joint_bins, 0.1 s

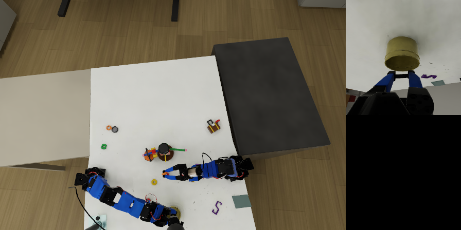R joints 12 24 50 -71 91, -10 -6 94, -1 100 -3, 100 1 -3, 9. L joints 20 47 -45 49 92, -160 -21 64, -29 -54 -79, 89 -46 0, 24. Camera -25 -43 894, 33 -1 -94, -8 -100 -1

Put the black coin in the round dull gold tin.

128 128 128 128 128 0 128 128 127 129 128 0
